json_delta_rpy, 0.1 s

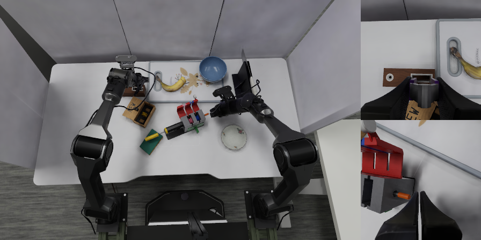R 386 -126 76, 17 51 -84, 48 -79 -38, 0. L 513 213 139, 43 -2 -90, -4 -100 0, 32. Camera 59 30 998, 30 -1 -95, -2 -100 0

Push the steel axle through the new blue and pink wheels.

{"left": {"position": {"x": 0.1, "y": -0.4, "z": -0.3}, "grip": 0.31}}
